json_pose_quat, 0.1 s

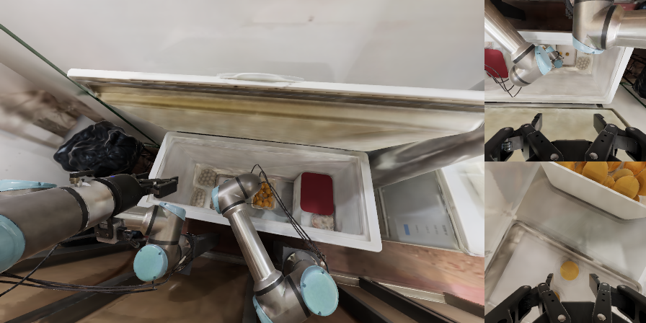R 403 135 94, 0 0 -100, -91 -41 0, 64. L 263 201 1045, 49 -2 -87, 4 100 0, 87. Camera 172 -72 1448, 36 11 -92, 11 -99 -8
{"right": {"position": [0.403, 0.135, 0.094], "rotation": [0.002, 0.841, -0.541, 0.000], "gripper": 0.064}, "left": {"position": [0.263, 0.201, 1.045], "rotation": [0.254, 0.017, 0.967, -0.006], "gripper": 0.087}}

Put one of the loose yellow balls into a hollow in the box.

{"right": {"position": [0.401, 0.139, 0.090], "rotation": [0.001, 0.846, -0.533, -0.001]}}
